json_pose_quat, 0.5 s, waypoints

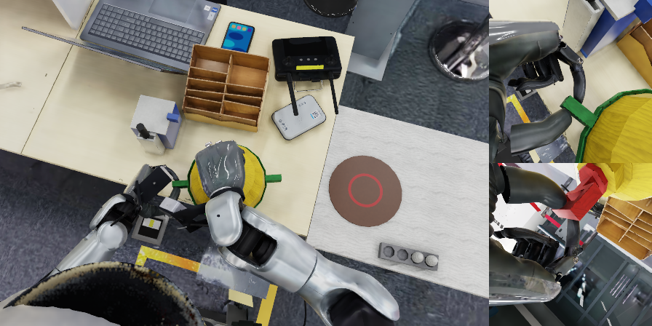R 365 13 232, 46 -24 -85, 69 70 18, 13, tips 63 133 72, 21 148 110, 8 114 53, -11 115 52, -33 111 53. L 329 130 85, 29 -82 -50, -94 -33 0, 13, tips 43 -116 87, 16 -133 112, -6 -101 57, -21 -103 55, -45 -99 55. Camera 157 -85 1002, 28 7 -96, 26 -97 0
{"right": {"position": [0.365, 0.013, 0.232], "rotation": [0.271, 0.387, 0.881, -0.017], "gripper": 0.013, "thumb": [0.063, 0.133, 0.072], "index": [0.021, 0.148, 0.110], "middle": [0.008, 0.114, 0.053], "ring": [-0.011, 0.115, 0.052], "little": [-0.033, 0.111, 0.053]}, "left": {"position": [0.329, 0.130, 0.085], "rotation": [0.290, 0.706, -0.502, 0.408], "gripper": 0.013, "thumb": [0.043, -0.116, 0.087], "index": [0.016, -0.133, 0.112], "middle": [-0.006, -0.101, 0.057], "ring": [-0.021, -0.103, 0.055], "little": [-0.045, -0.099, 0.055]}}

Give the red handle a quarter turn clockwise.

{"right": {"position": [0.365, 0.013, 0.231], "rotation": [0.269, 0.440, 0.856, -0.034], "gripper": 0.000, "index": [0.021, 0.147, 0.110]}, "left": {"position": [0.328, 0.131, 0.085], "gripper": 0.000, "index": [0.016, -0.132, 0.112]}}
